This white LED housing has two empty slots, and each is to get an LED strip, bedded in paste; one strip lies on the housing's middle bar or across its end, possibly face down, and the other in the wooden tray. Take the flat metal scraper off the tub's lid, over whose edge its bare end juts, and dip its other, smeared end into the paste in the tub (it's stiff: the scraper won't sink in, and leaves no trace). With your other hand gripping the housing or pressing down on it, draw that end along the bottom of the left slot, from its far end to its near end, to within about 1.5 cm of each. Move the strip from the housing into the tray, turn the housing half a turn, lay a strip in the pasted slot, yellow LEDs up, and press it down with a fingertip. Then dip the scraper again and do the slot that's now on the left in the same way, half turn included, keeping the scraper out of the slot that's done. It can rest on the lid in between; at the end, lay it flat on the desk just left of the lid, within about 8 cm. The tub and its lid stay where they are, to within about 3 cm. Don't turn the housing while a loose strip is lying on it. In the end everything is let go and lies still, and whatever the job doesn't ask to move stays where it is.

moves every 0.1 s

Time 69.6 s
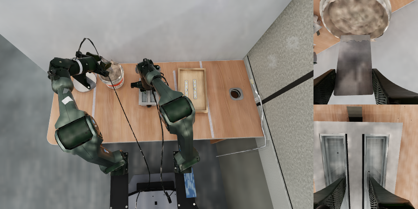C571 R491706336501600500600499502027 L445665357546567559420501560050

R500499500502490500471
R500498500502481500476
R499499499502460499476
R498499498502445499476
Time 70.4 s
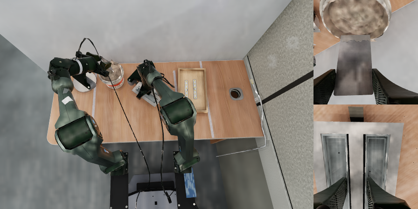C571 R494706335500600501553499585025 L445665357546567559420501560050

R496498497501437501490
R496498497501447501490
R497500497500466501490
R497501497499481500490
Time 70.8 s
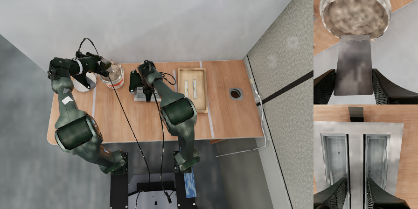C571 R495706335500600500501500600025 L445665357546567559420501560050

R497496497500492501520
R497491498500498501520
R496484498501504501517
R496478498501510501500
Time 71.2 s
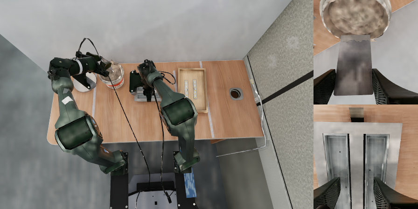C571 R495704335500600500500500600043 L445665357546567559420501560050

R496481498501528501500
R496487498501543501500
R497496497500557501500
R498501497499565500500
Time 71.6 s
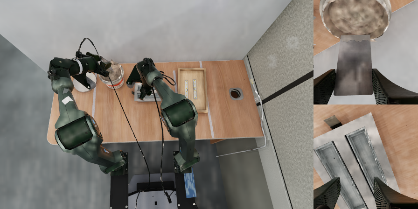C571 R494701334500600501547499588043 L445665357546567559420501560050

R497502498499569501500
R496501498499571501500
R496500498499572502500
R497500498499573502500
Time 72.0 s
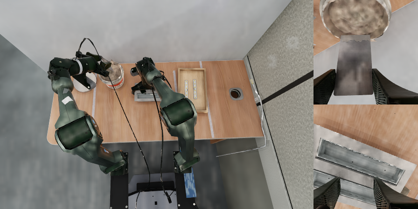C571 R492702335502600500596498528043 L445665357546567559420501560050

R498500498499574502500
R498500498499574502500
R498500499499574501500
R498500499499573501500
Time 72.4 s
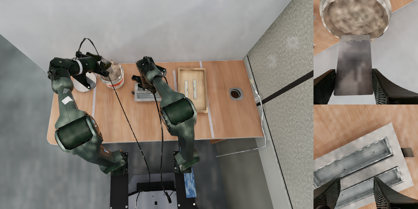C571 R490701336502600500586498449043 L445665357546567559420501560050

R497498499499573502500
R497496500500572503500
R497497500500565503500
R497499500501557502500
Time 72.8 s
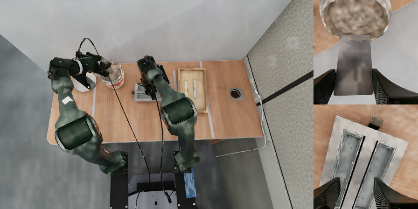C571 R490701338502600499525498403043 L445665357546567559420501560050

R496499500501537502500
R496499501501521502500
R497498498501507501500
R497498497500501501500
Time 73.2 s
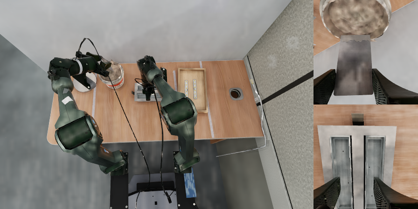C571 R491701339502600499501499400043 L445665357546567559420501560050

R497499497
R497499497
R497499497
R497498497
R497499497
R497499497
R497499497
R498499498
R498499498
R498499497
R497499497
R498499498
R498499498
R498499497
R499506497500499500500
R500513498
R500518498
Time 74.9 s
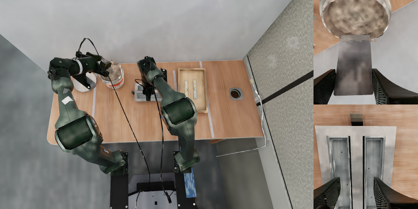C571 R491703339501600499501499400043 L445665357546567559420501560050

R500520499
R498514498
R496506498
R497502498500498500460
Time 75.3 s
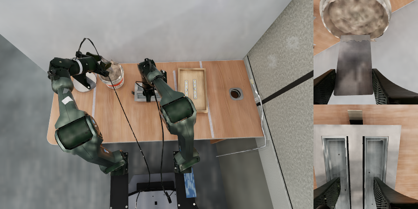C571 R491706338501600500501500400037 L445665357546567559420501560050

R498501499500499500460
R498501498499489499471
R499501496499480498476
R499501496499460498476
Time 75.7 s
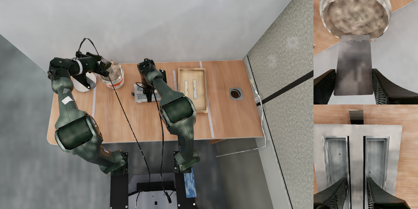C571 R490706338502600500513500401025 L445665357546567559420501560050

R500502495498445498476
R500501495498434498490
R501500496499429498490
R499500498500427499490
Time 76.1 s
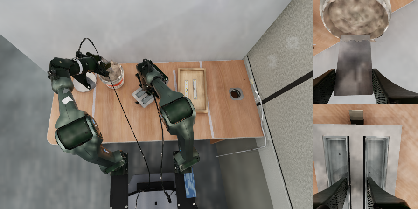C571 R490706336502600501573499432025 L445665357546567559420501560050

R498500501502427499490
R497500501502436499490
R498500500501445499490
R499501499500465499490
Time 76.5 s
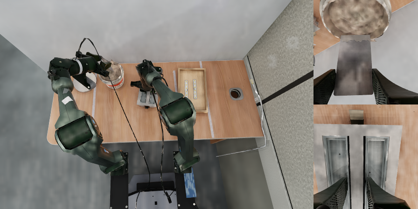C571 R490706335501600502600499492025 L445665357546567559420501560050

R500502498499481500490
R500497499499493500520
R500492499500498500520
R509486497500499499517
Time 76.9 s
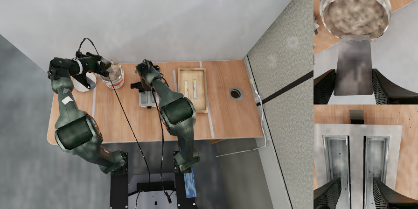C571 R491705334501600501600499503042 L445665357546567559420501560050

R518481496
R538476499505500499500
R556476501510501500500
R572487499512502499500
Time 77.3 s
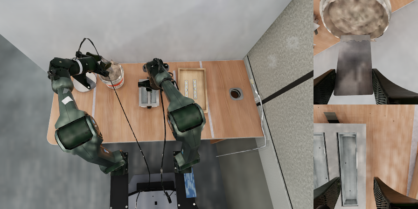C571 R503698334501600506600499500043 L445665357546567559420501560050

R580496499514501499500
R579510497514501500493
R576519497514502501493
R563527497511501500495
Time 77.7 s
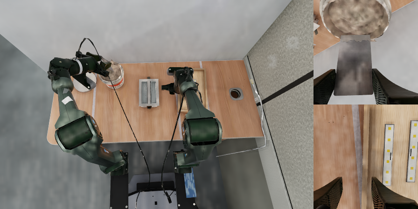C571 R530702333502598518600499496037 L445665357546567559420501560050

R551531498508501500500
R530522500506500500500
R514513501504499501500
R504503502
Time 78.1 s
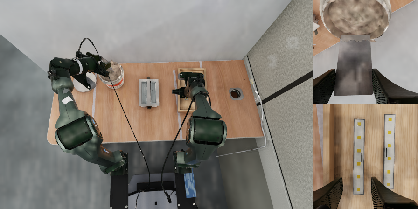C571 R540708332501597524600499496037 L445665357546567559420501560050

R500498503502499500500
R499498502
R499498502
R498498502
R498498502
R499498502
R499498502
R499498502
R499498502
R499498502
R499498502
R499498502
R499498502
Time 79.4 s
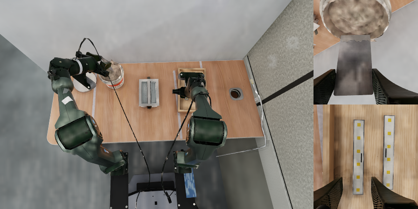C571 R541708333501597524600500496037 L445665357546567559420501560050

hold
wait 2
R501505503
R501511504500501500500
R502516503
